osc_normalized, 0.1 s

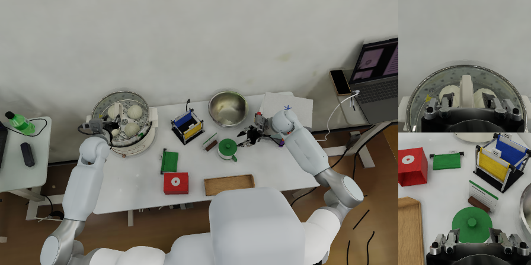R 544 -172 163, 14 55 -82, 97 -25 0, 51. L 675 408 316, 82 -2 -58, -3 -100 0, 53. Camera 14 57 1409, 43 -3 -90, -11 -99 -2

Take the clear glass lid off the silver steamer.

[0.000, 0.000, 0.000, 0.000, 0.000, 0.000, -0.10, 0.071, 0.002, -0.042, 0.000, -0.001, 0.031, -0.14]
